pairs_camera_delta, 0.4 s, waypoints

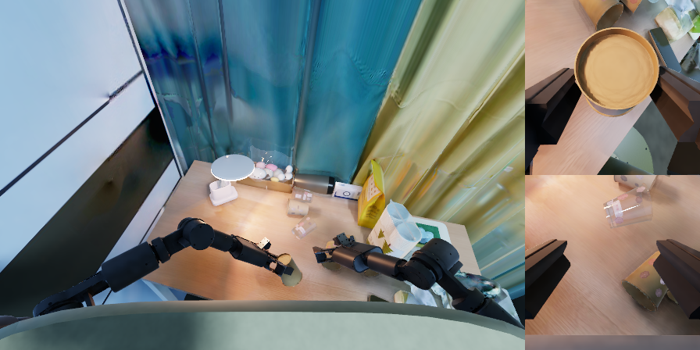R 209 234 828, -32 9 94, 90 -27 33, 68. L 67 289 800, 74 45 50, 47 18 -86, 56. Base. Camera 935, 1 -66 -75

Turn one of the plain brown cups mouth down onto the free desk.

R: position x=+71 y=+2 z=+50 rotation rx=-10.6 ry=+16.1 rz=+9.5 grip=-1 | L: position x=-5 y=+34 z=+16 rotation rx=+13.9 ry=-0.8 rz=+14.4 grip=-1 | base forward=+0 left=+0 turn_left=+0.0
